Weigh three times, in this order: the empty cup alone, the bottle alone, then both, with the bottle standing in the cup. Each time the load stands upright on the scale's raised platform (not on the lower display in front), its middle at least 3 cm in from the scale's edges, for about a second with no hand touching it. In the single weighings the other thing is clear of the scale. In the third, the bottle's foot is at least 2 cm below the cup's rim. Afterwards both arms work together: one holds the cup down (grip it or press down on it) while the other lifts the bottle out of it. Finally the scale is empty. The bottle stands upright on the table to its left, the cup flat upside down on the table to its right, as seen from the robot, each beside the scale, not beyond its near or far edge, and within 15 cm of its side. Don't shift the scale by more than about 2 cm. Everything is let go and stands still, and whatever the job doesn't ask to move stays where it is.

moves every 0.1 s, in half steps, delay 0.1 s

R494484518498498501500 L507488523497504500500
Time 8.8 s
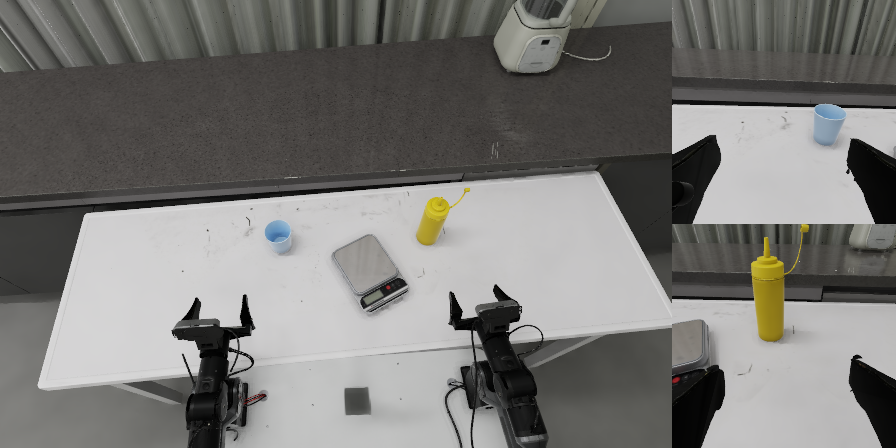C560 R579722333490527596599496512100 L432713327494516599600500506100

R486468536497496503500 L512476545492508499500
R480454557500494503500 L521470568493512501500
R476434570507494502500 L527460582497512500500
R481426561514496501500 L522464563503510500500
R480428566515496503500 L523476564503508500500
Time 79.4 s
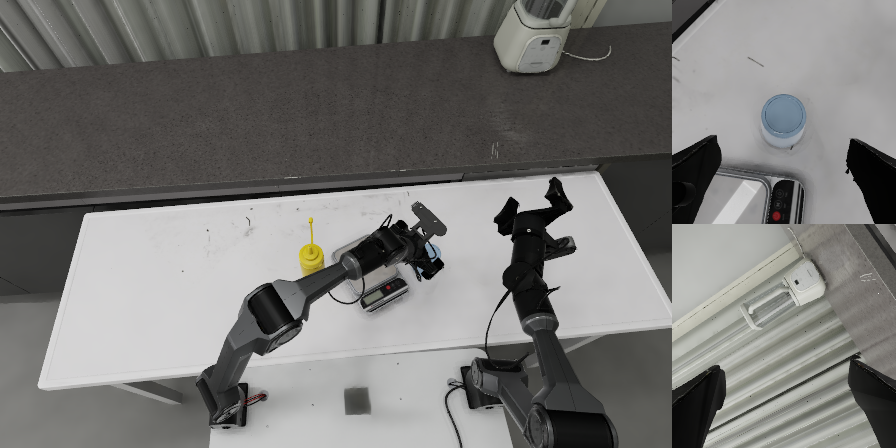C560 R604674371537506593453587514098 L551719359547581535559501419099

L497506500
L498504501
hold
hold
hold
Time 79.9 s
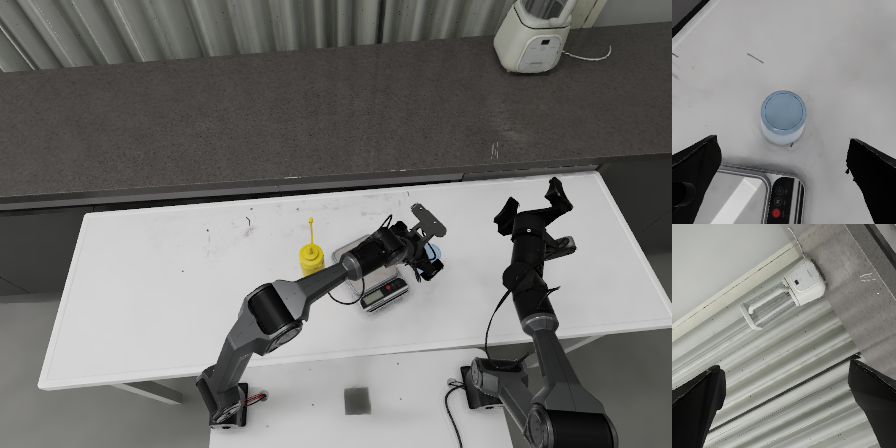C560 R604674371537506593453587514098 L551719359547582535559501419099

hold
hold
hold
hold
hold
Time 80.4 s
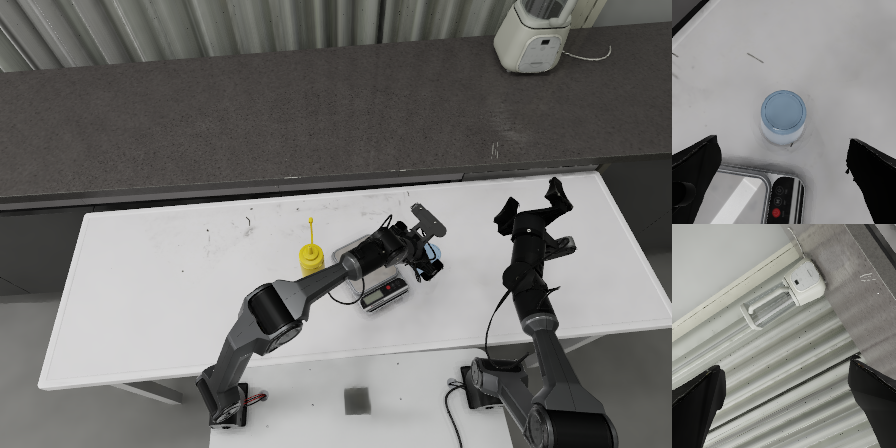C560 R604674371537506593453587514098 L551719359546582534559501419099

hold
hold
hold
hold
hold
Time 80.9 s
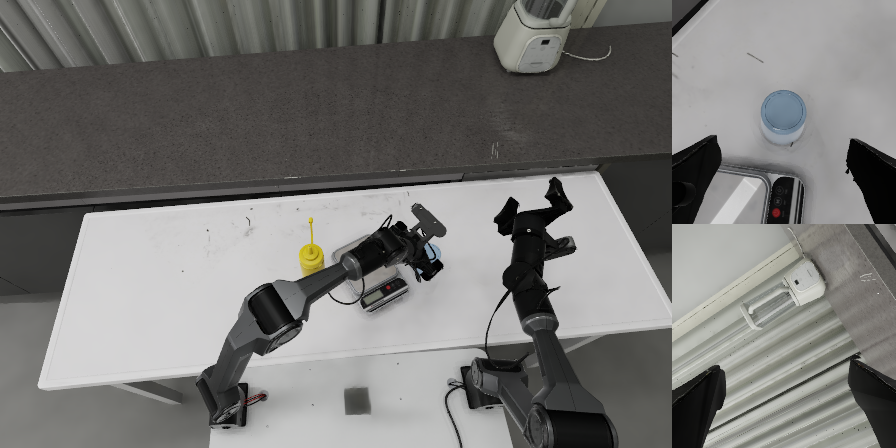C560 R604674371537506593453587514098 L551719359546582534559501419099

done
